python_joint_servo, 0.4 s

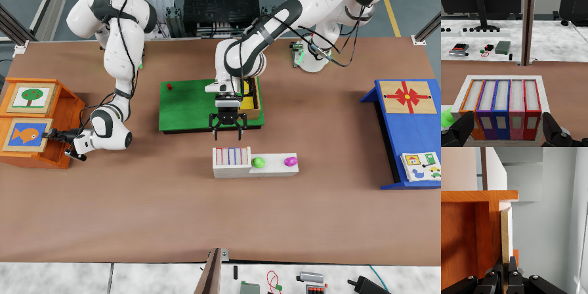R joints -114 -53 120 -122 -45 116 46, 517 -704 201, -5 -100 -1, 1 -2 100, 9. L joints -19 24 -35 -112 95 129 -120, 550 48 236, 85 0 -53, 1 -100 1, 86. Camera 853 32 1049, -32 -1 -95, 0 100 -1
right.servo_j([-1.996, -0.933, 2.095, -2.124, -0.787, 2.019, 0.795])
right.gripper.move(0.009)
left.servo_j([-0.337, 0.411, -0.615, -1.956, 1.664, 2.251, -2.095])
left.gripper.move(0.086)

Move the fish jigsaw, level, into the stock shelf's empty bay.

right.servo_j([-2.024, -0.982, 2.109, -2.085, -0.772, 2.024, 0.812])
right.gripper.move(0.000)
left.servo_j([-0.246, 0.184, -0.630, -2.111, 1.504, 2.347, -1.994])
left.gripper.move(0.089)
